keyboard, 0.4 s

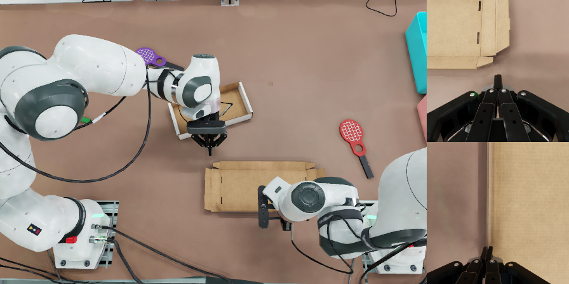R 187 997 91, 0 100 0, 1 0 100, 4. L -55 992 306, 1 80 -60, -100 2 1, 0. Camera 1036, -4 94 33, 100 4 0

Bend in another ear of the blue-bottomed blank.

R> x4 L> a1 f12 s5
